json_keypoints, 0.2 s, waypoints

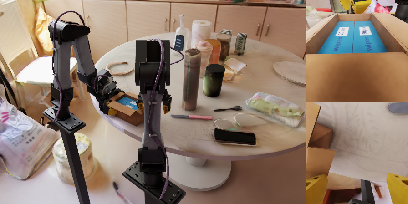R 225 -71 88, -2 -4 -100, 50 -87 3, 77. L 199 103 33, 9 -97 -21, -100 -10 0, 72. Camera -427 -637 730, 61 54 -57, 66 -75 0
{"right": {"points": [226.5, -65.8, 207.7, 200.5, -28.7, 86.4, 248.8, -112.7, 89.1]}, "left": {"points": [187.6, 220.1, 57.8, 153.1, 98.8, 32.8, 244.8, 107.8, 32.9]}}

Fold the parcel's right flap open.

{"right": {"points": [227.0, -66.4, 204.9, 202.3, -28.8, 83.8, 250.8, -111.6, 86.2]}, "left": {"points": [186.0, 221.2, 58.1, 161.1, 100.7, 31.5, 236.8, 109.3, 31.1]}}
